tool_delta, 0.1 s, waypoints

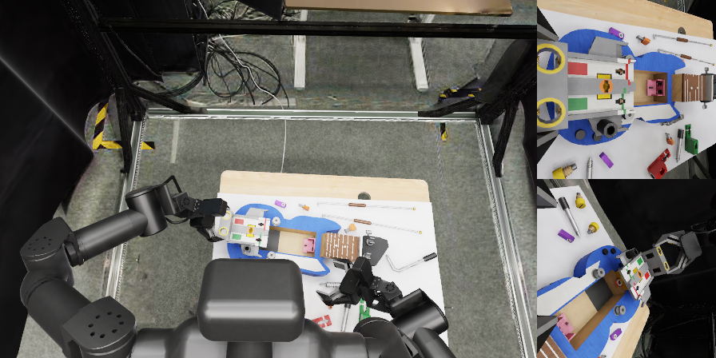R 180 1158 133, -77 54 33, 53 27 80, 103. L -118 1194 299, 61 79 -9, -14 0 -99, 88. Camera 1364, 2 93 36, 100 -2 0

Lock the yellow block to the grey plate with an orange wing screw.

R442487498475498509459 L500500500499500500459
